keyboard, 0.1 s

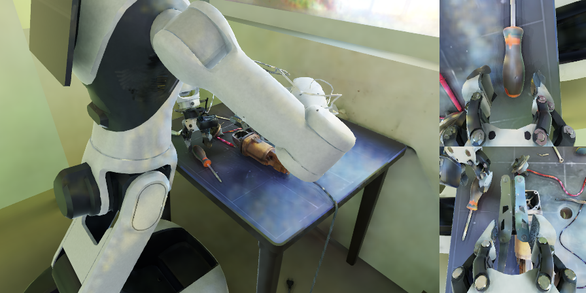R 101 501 903, -51 64 57, 75 0 67, 51. L -75 611 925, 21 89 -40, -89 1 -46, 58. Camera 649, 0 55 84, 100 0 0

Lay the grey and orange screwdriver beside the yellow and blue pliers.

R> d5 r1 w3 x41 L> f2 s1 x1
